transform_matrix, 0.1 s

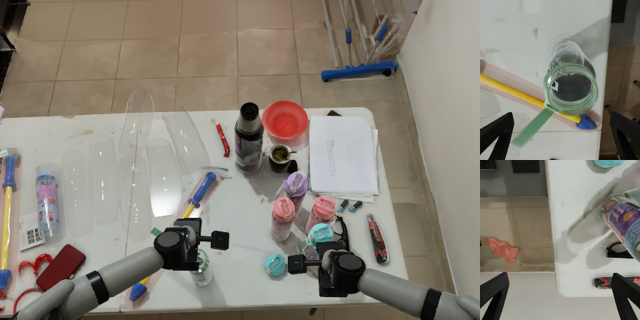R 297 -185 229, -3 -1 -100, 100 -2 -3, 89. L 363 173 234, 3 -5 -100, -100 2 -3, 87. Camera 20 31 1354, 48 1 -88, 0 -100 -1
right matrix: 0.023 0.999 -0.030 0.297 1.000 -0.023 -0.008 -0.185 -0.009 -0.030 -1.000 0.229; gripper: 0.089
left matrix: -0.022 -0.999 0.026 0.363 -0.998 0.020 -0.051 0.173 0.050 -0.027 -0.998 0.234; gripper: 0.087

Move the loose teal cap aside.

left matrix: 0.034 -0.997 0.075 0.354 -0.983 -0.047 -0.176 0.185 0.179 -0.067 -0.982 0.235; gripper: 0.088
